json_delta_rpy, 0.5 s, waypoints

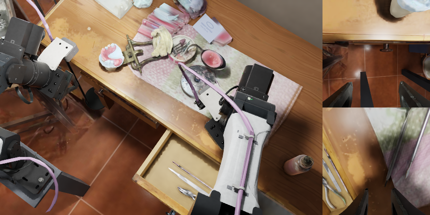R 336 -143 73, 11 10 -99, 94 -33 7, 24. L 222 240 58, 37 -17 -91, 0 -98 18, 50. Camera 92 -133 887, 24 16 -96, 56 -83 0

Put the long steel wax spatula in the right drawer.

{"right": {"position": {"x": 62.8, "y": -5.3, "z": -11.1}, "rotation": {"roll": 4.1, "pitch": 3.2, "yaw": -11.6}, "grip": 0.27}, "left": {"position": {"x": -0.1, "y": 0.1, "z": 0.0}, "rotation": {"roll": -0.1, "pitch": 0.0, "yaw": 0.0}}}
